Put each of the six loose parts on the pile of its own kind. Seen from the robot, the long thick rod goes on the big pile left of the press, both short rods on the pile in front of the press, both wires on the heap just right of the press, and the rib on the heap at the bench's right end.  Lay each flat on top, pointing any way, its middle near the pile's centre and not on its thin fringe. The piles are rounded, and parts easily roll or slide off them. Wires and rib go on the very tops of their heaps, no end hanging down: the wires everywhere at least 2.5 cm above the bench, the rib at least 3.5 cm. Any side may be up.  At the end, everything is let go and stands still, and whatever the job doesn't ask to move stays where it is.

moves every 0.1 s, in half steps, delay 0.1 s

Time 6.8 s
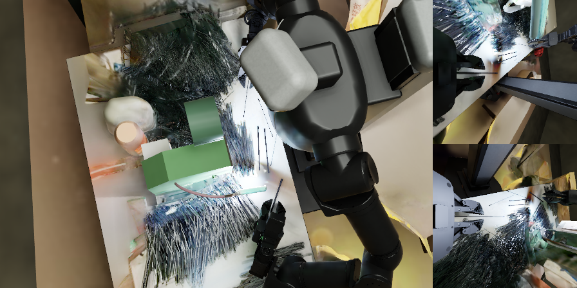C580 R529926374491577437401500513013e584816453 L550921279524567570594500467017e604835234

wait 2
R500504498 L500504500
R500508498 L500508500
R500510500 L502510500
R500510500 L502510500
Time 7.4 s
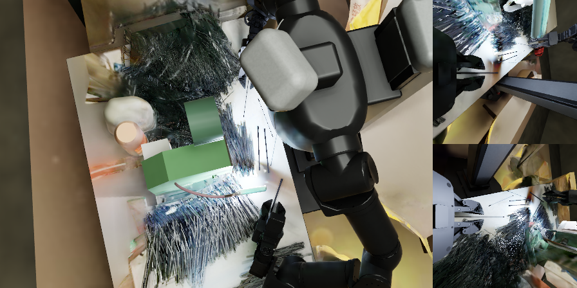C580 R529927373492577437401500513013e584817452 L550922279525567570594500466017e604836234

R500510500 L500508500
R500510500 L498510501
R498508500 L500510502
R498506500 L500510502
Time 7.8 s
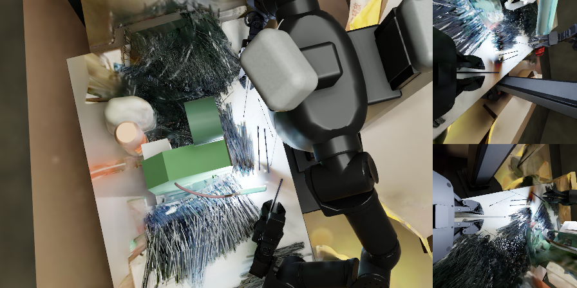C580 R530929373492577437401500513013e584818452 L551924279525567570594500466017e603837234

R498506500 L500512500
R500506500 L500512502
R500506500 L500512502
R500506500 L500510502
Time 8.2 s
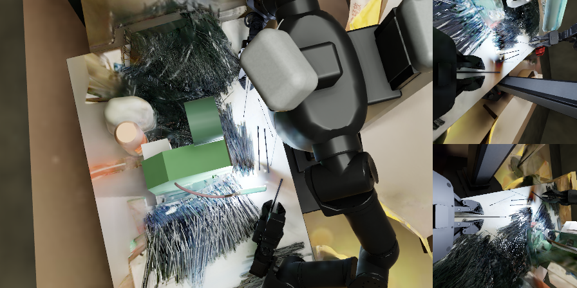C580 R530930373492577437401500513013e584819452 L551926278525567570594500466017e602838235

R498506500 L500510500
R498506500 L500510500
R500500500 L500500500
R500500500 L500500500
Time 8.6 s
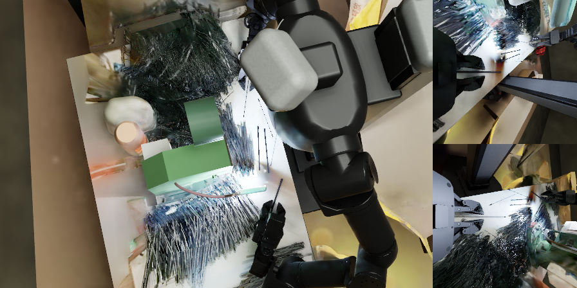C580 R529930372491577436401500513013e584819451 L551927278525567570594500466017e602838235

hold
hold
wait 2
R500502502 L498510500
R499504504 L496518501500502500500
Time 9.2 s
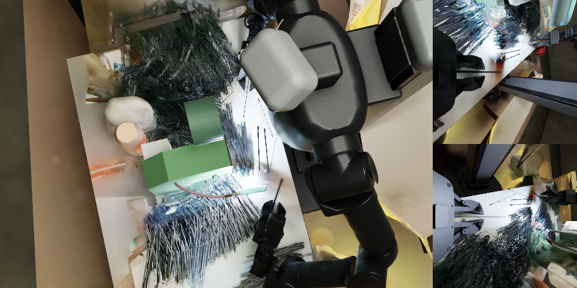C580 R529930372491577436401500513013e584819451 L551928278525567570594500467017e601839236

R501504504 L497518503
R501504506 L500516502
R501504506500500500487 L502510500500500500483
R501504504500500500487 L501504502500498500483
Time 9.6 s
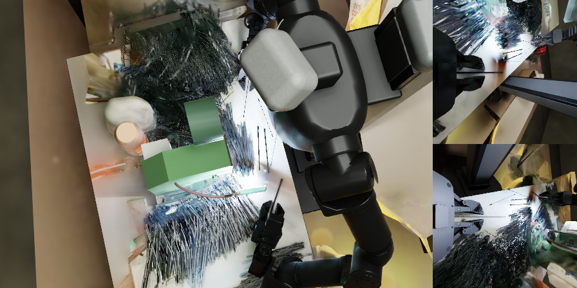C580 R529930372491576436401500513008e584819451 L550930278525567570594501466011e599840237

R501504506500502500492 L501502502499498498489
R499504506 L500498500
R499504504
R499504504
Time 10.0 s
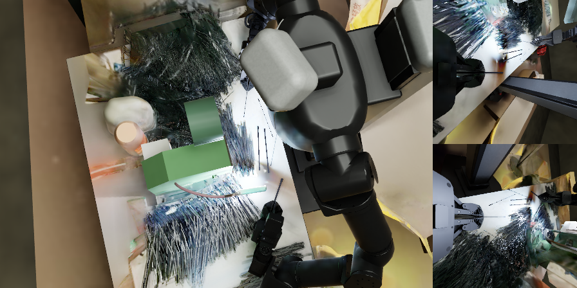C580 R529930372491576436401500513001e584819451 L551930279525567570594500466004e600840236

R501492504 L502488499
R501482504 L502476499
R485454509 L487454495
R470432511 L473436491
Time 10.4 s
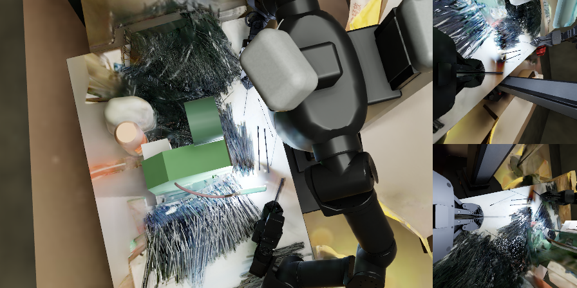C580 R529927374491577436401500514001e584817452 L550925278525566570594499467004e601838235

R476452506 L479458493
R494482501 L495488497
R502496499
R499496496
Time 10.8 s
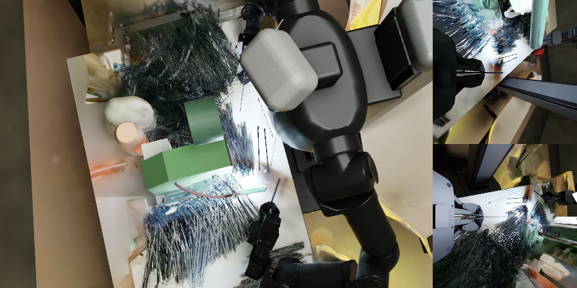C580 R526921375491577437401500514001e584813454 L547920277525567570594500467004e602836233

R499496496
R499496496
R499496496
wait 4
R474492512500486500500 L472498489500492500497
R448484526500474500500 L444498478500484500497
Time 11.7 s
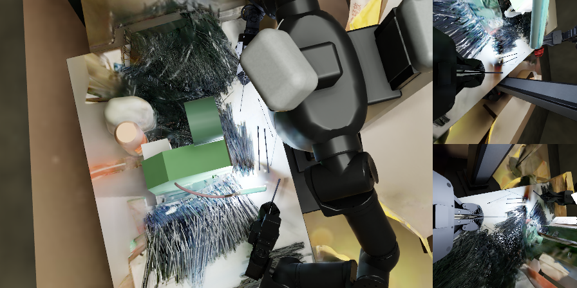C580 R526920375495576435400502510001e582814455 L546920277524567570595499468004e601836233

R441488531503480503500 L446498478500486502497
R445490530501480502500 L446496478500484502497
R443486531500474500500 L436494476500480502497e476502490
R441490531503480503500 L444496478500484502497e476500488
